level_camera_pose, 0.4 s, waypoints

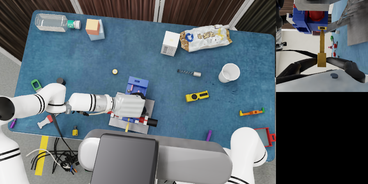R -53 1014 39, -77 -1 63, 0 100 2, 15, tips -10 80 127, -8 120 133, -15 88 81, -33 87 76, -52 92 73. L -21 976 164, 8 94 33, 97 0 -23, 78, tips -8 53 139, -8 147 147, 6 89 89, 23 90 84, 42 97 82. Camera 1105, 0 98 21, 100 0 0
R487754260423499563500600502015t500500500i500500500m500500500r500500500l500500500 L495744291508594533597500477078t500500500i500500500m500500500r500500500l500500500

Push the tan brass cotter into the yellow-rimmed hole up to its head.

R488754262423499564500600502000 L495744291508594533597500477070
